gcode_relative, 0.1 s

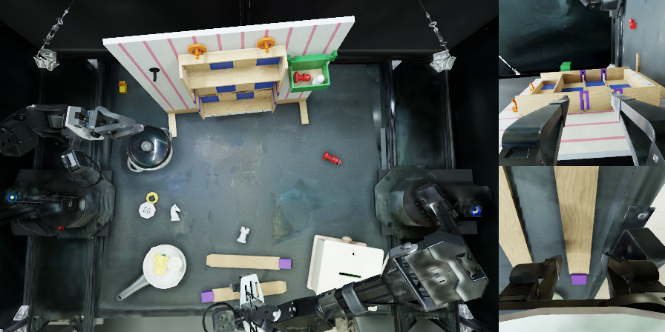R -255 25 32, -6 52 -85, -99 -11 0, 49. L 173 244 211, -12 -99 -1, 2 1 -100, 40. Camera 15 -2 855, 11 -1 -99, 0 -100 1

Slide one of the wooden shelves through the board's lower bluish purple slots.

T1 G91 G1 X0.3 Y0.1 Z-0.1 A0.0 B0.0 C0.0 S49.8
T2 G91 G1 X0.0 Y0.0 Z0.0 A0.0 B0.0 C0.0 S40.0
